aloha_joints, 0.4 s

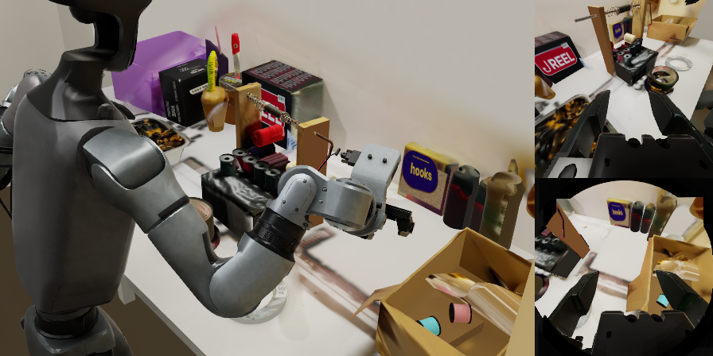R joints -31 -45 -29 -22 -9 77 79, 310 -262 193, 72 35 -60, 42 -91 -4, 82. L joints 20 29 65 -32 -25 30 -88, 151 253 170, 69 -60 -40, -68 -73 -7, 53. Camera -225 -757 708, 48 69 -53, 82 -57 0
[0.347, 0.513, 1.133, -0.558, -0.435, 0.515, -1.542, 0.65, -0.544, -0.784, -0.504, -0.377, -0.158, 1.341, 1.380, 1.00]

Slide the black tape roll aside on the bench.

[0.410, 0.628, 0.993, -0.540, -0.458, 0.368, -1.535, 0.45, -0.544, -0.784, -0.504, -0.377, -0.158, 1.341, 1.380, 1.00]
